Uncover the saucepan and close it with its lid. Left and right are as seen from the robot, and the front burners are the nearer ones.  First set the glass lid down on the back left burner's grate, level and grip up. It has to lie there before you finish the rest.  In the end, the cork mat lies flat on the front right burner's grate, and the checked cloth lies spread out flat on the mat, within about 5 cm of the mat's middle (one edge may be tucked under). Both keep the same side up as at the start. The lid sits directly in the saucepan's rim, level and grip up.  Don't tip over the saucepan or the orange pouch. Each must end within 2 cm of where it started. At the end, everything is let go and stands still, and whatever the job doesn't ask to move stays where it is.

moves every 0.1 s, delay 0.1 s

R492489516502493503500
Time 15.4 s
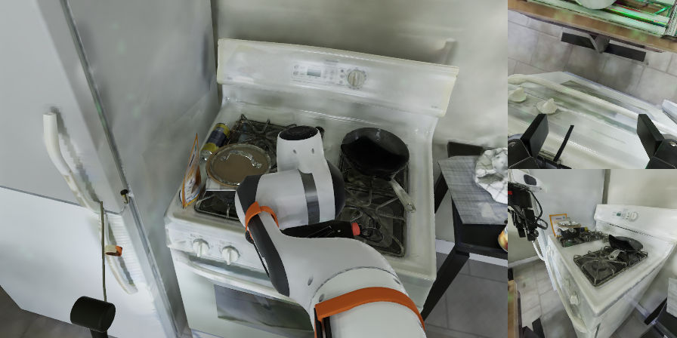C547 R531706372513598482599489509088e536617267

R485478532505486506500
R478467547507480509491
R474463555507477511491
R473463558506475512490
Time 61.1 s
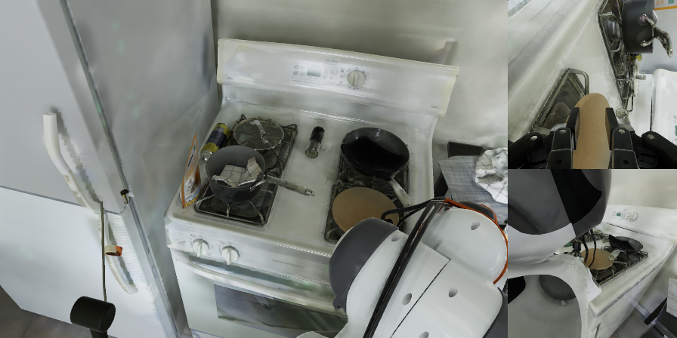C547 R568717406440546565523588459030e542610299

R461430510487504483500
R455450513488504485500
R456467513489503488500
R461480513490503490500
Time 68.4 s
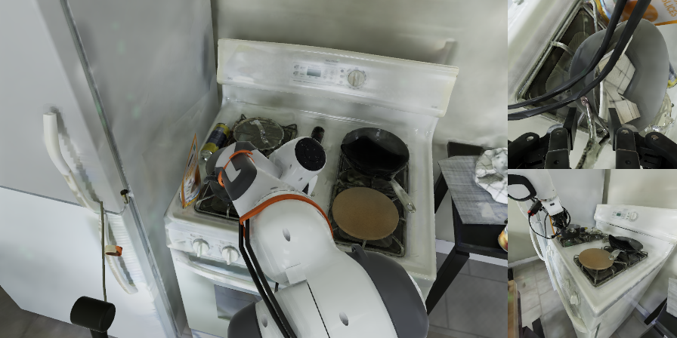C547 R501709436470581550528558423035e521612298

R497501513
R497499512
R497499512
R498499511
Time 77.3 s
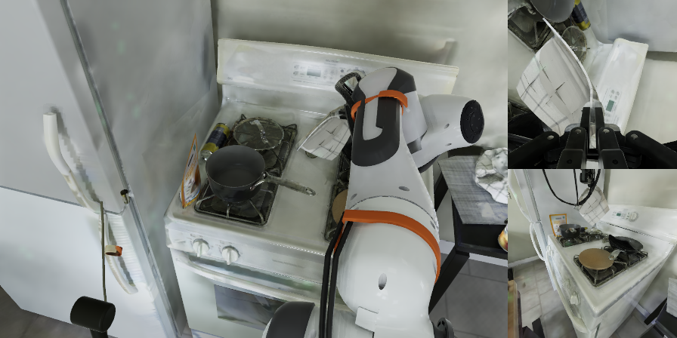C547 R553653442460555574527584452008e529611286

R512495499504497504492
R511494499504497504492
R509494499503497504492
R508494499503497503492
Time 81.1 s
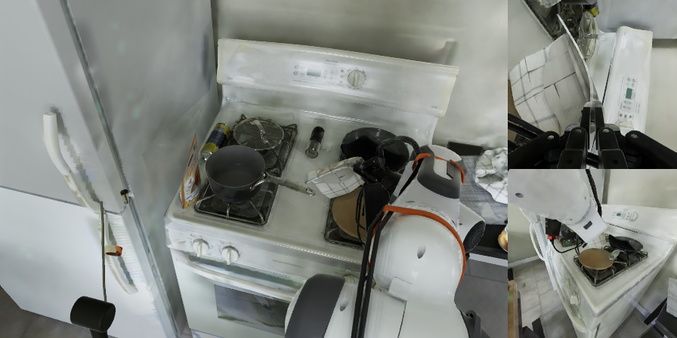C547 R566690432459535584516594469008e536610291

R522533472498496500492
R523535471498495499492
R520533473498495499492
R521535473498495499492
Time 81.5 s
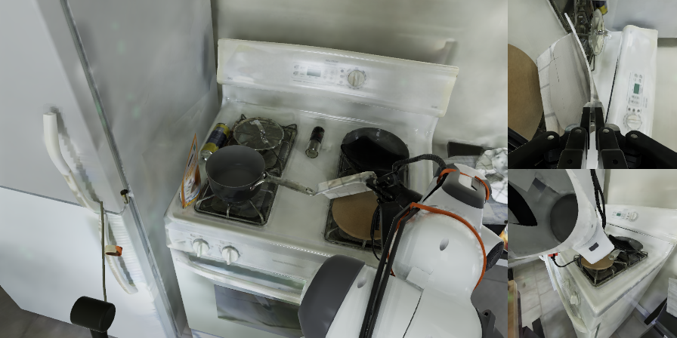C547 R576698425457534584516594470008e540609295

R522537473497495500492
R519535475497495500492
R521536476497495500492
R521535479498495499492
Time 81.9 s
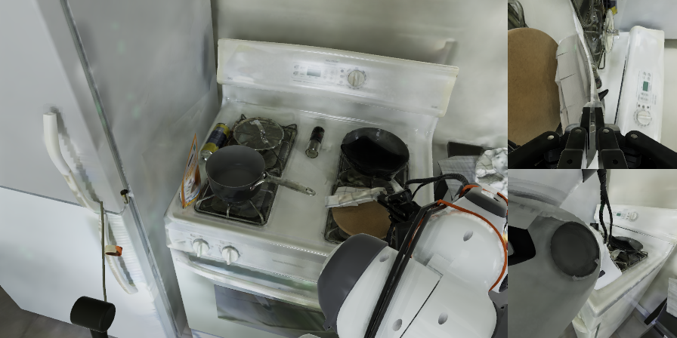C547 R583707419455534583517594470008e546609301

R521534481498495499492
R515527486497495499492
R512524488497495500492
R509521490497496500492
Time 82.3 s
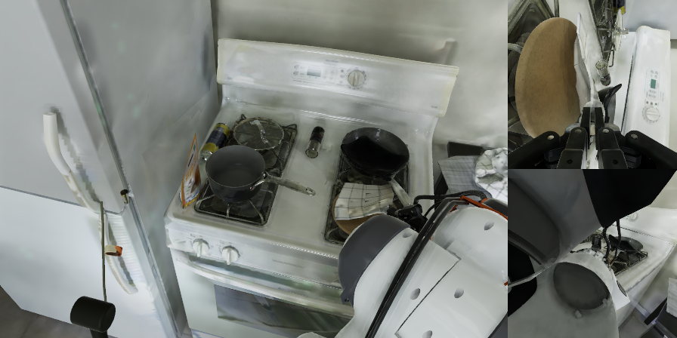C547 R589714415454534582518594471008e551610306

R508519489497496500492
R507518489497496499492
R506516489497496499492
R504514489498496500492
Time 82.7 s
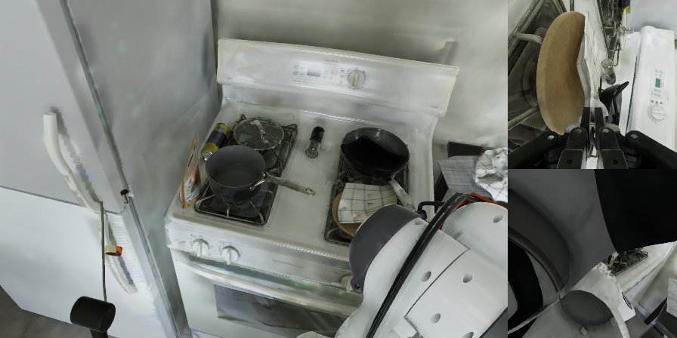C547 R592718414453534581518594471007e555610310

R503513490498496500492
R503513489497496500492
R503514490497496500492
R501512491497496500492
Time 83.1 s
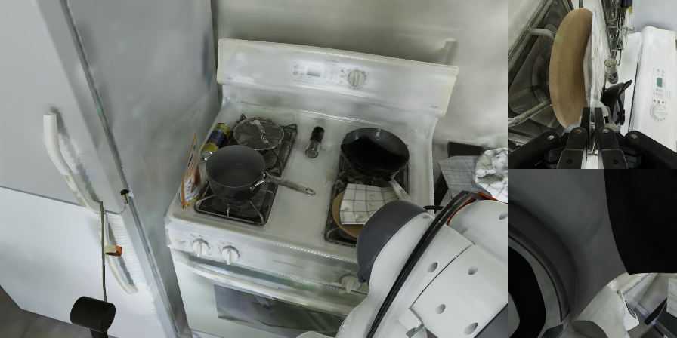C547 R594720413452534581518594471007e557611312

R499509492497497500492
R497507492497497499492
R496506492497497499492
R496505492498497499492
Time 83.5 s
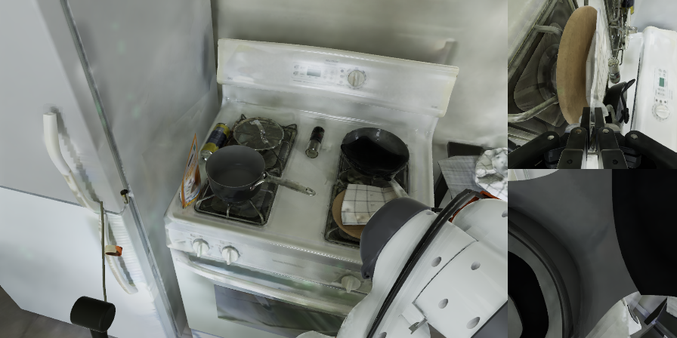C547 R595721413452534581518594471007e558611313

R496505492497497500492
R497504494498498500492
R497503496
R497501498
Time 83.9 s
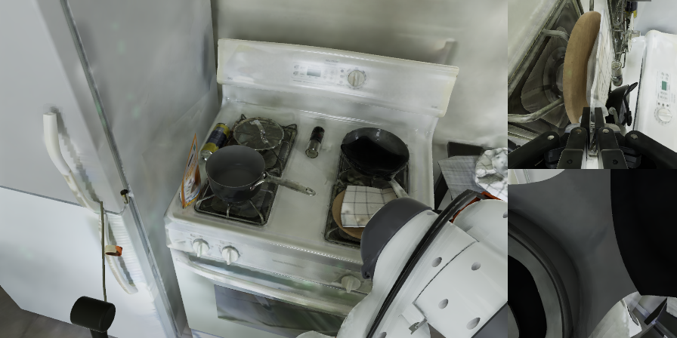C547 R595722411451536579520593470007e558611313

R497501499
R497501500
R498500500
R498500500
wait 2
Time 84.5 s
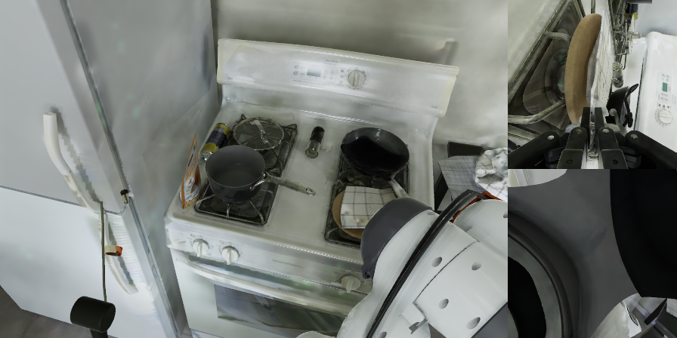C547 R594722411450536579520593470007e558611313

hold
hold
hold
hold
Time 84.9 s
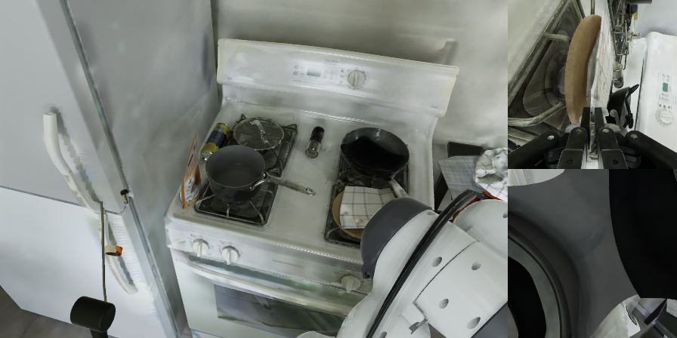C547 R594722411450536579519593469007e558611313

R500499500500500500522
R500499500500500500522
R500499500500500500522
R500499500500500500513
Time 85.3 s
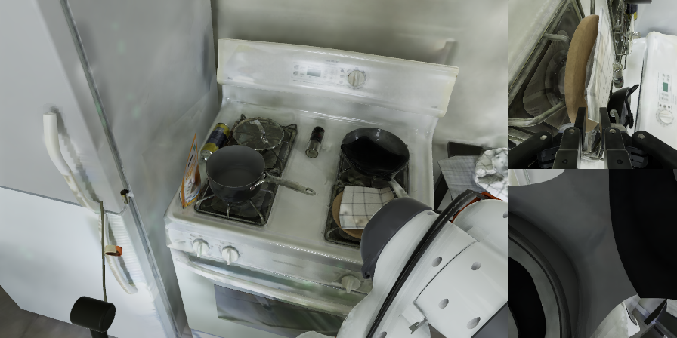C547 R594722411450536579519593469026e558611313

hold
hold
hold
hold
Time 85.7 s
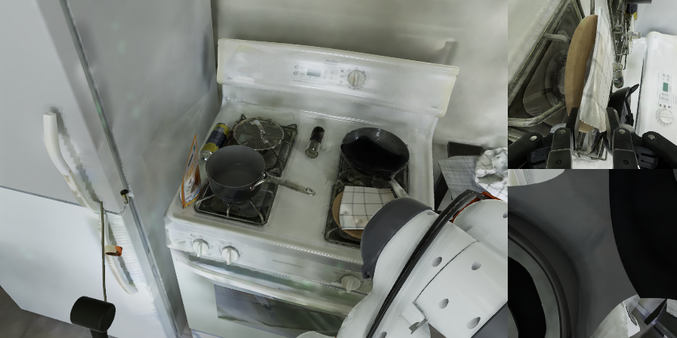C547 R594722411450536579519593469030e558611313

hold
hold
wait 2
R505493492
R510486485
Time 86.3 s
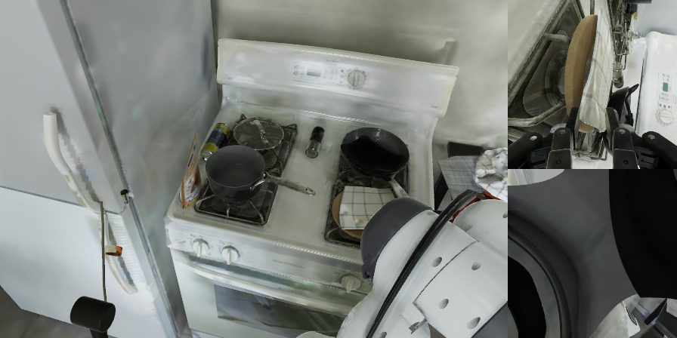C547 R594722410450536579519593469030e558611312

R511472482500498497500
R511460483501497495500
R505444494501493489500
R499433503501490485500
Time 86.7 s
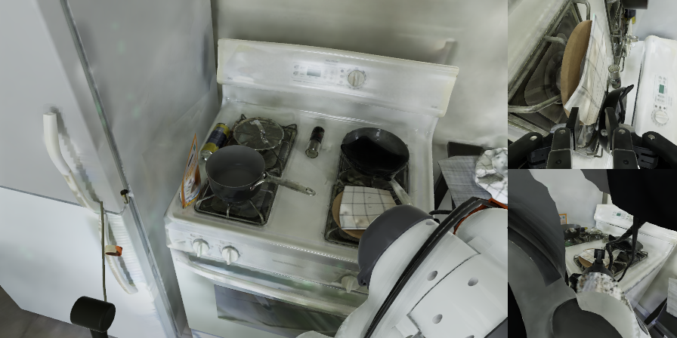C547 R597714406449538577524592470030e554610306

R489433517500488482500
R479438528500486480500
R476456535499488480506
R478468538499491481506
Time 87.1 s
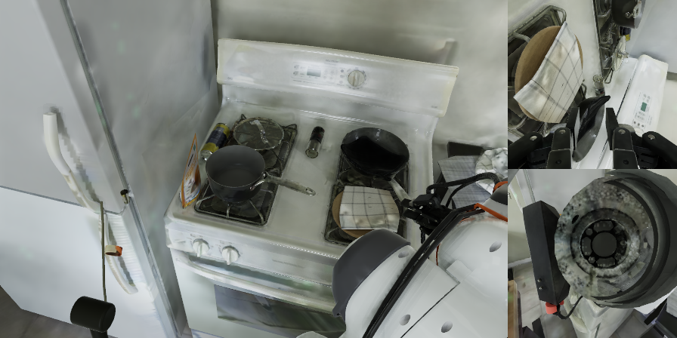C547 R590695411445546570543587476032e545609298

R477482539499492483500
R485495529499495488500
R485499530499495489500
R484500533499495488500
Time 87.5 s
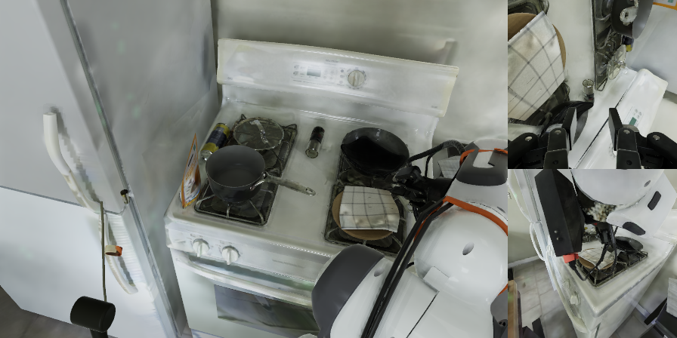C547 R582689420446553565555581480036e542609296

R479499538499494487500
R484500533499495489500
R483500535499495489500
R483501537499494488500
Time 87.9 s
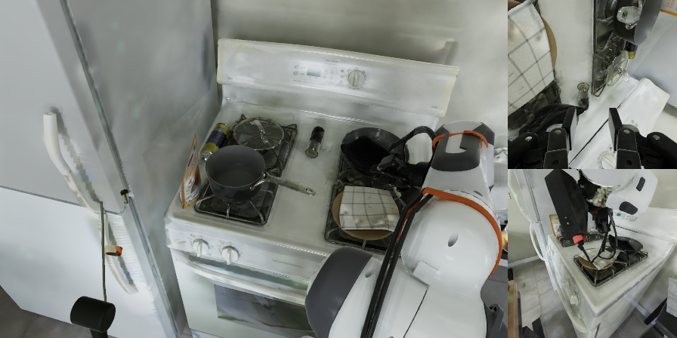C547 R574687427447558562564575484036e541609297

R480501542499493487500
R485502536499495490500
R483503538499494490500
R483504540500494489500
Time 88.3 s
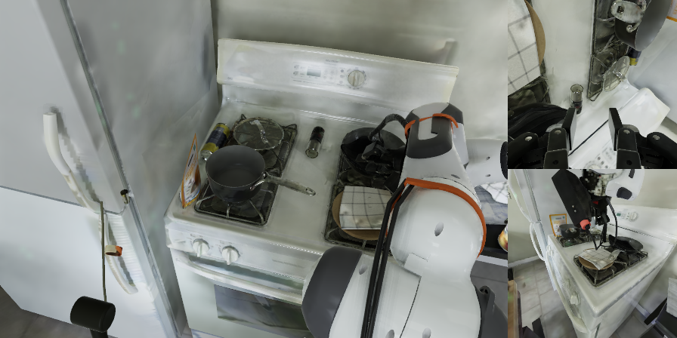C547 R567685435449563558572569489036e541609299

R479503545500493488500
R483504538500495490500
R481505540499494490505
R480506541499493489505
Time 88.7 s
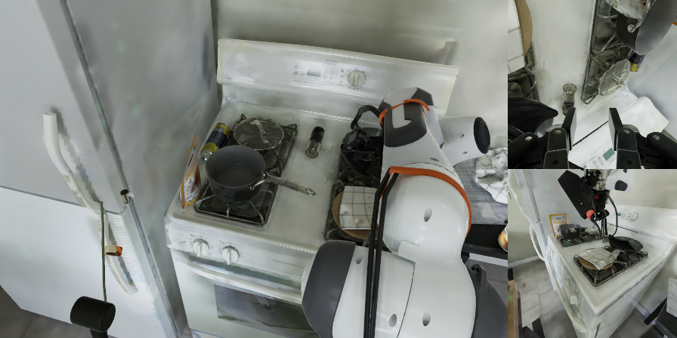C547 R560684443452568555579561494038e541609303

R476506546500492488500
R482506540500494491500
R480508541500494491500
R479509543500494490500
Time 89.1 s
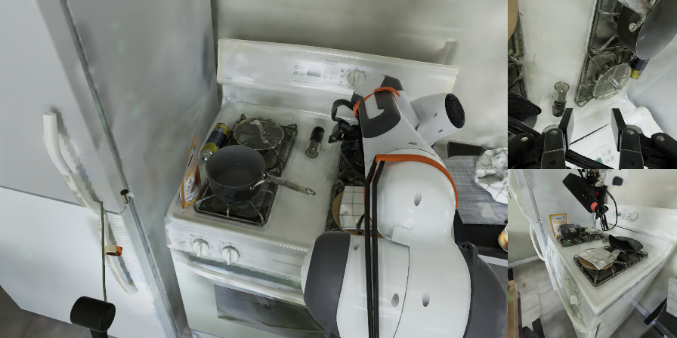C547 R553684450454573551584554499042e542609308

R474510547500493488500
R479509540501494491500
R476511541501494491500
R476512543501493491500
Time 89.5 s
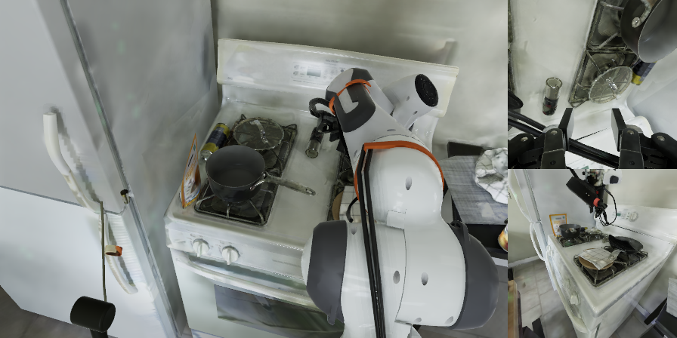C547 R546685458459577548589545505042e543610314

R473513546500492489500
R477512540500494492500
R476514542501494492500
R475515543501493492500
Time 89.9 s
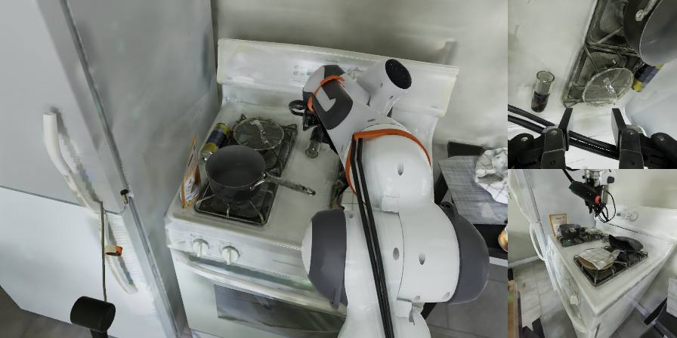C547 R538686467464582545593534512042e544612322

R471517547501492490500
R475515540501494493500
R473517542501493493505
R473518543501493492505
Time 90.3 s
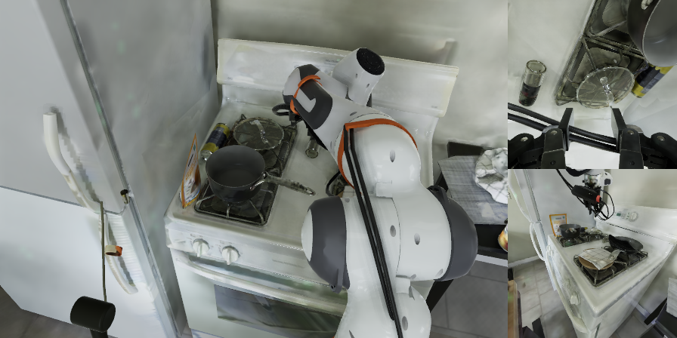C547 R530689475469585543595525518043e544614330

R469519546501492491500
R474517540501494494500
R472518541501493494500
R472519543501492492500
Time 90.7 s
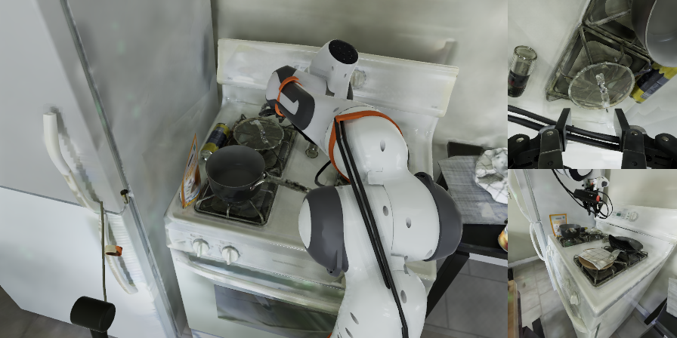C547 R523691483475588541596516525047e543618339

R468521546501491491500
R473519538500493494500
R474524537499493494500
R476528538498493493500
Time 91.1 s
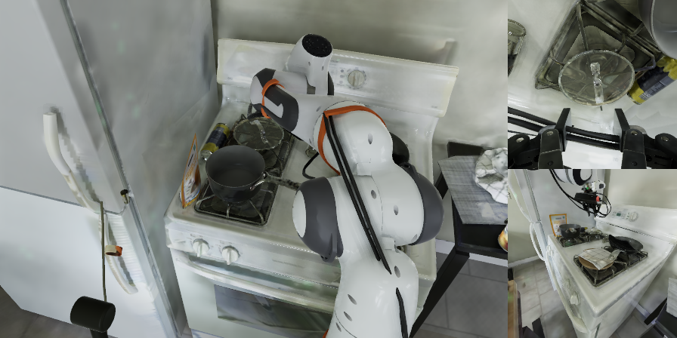C547 R515694491480589541595507531047e542622346

R476530538498493492500
R478528533498494494500
R483531529498496496500
R490532524498498498500
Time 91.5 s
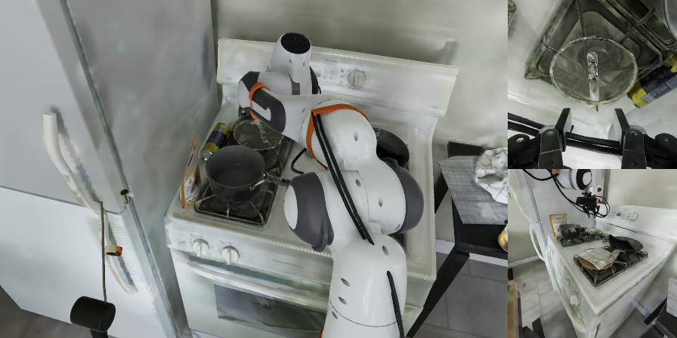C547 R508699499485590540593500537047e539629355

R494531520
R495530517
R495527515
R495524513
